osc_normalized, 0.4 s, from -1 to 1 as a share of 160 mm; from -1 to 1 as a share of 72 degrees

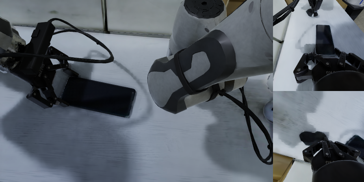R 422 -177 17, 0 0 -100, -32 95 0, 9. L 430 87 8, -16 -69 -70, -97 24 0, 82. Camera 21 -26 838, 44 -6 -90, -3 -100 5

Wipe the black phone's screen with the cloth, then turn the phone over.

[-0.036, 0.135, 0.405, 0.048, 0.000, -0.090, 1.00, 0.000, 0.000, 0.000, 0.000, 0.000, 0.000, 0.05]
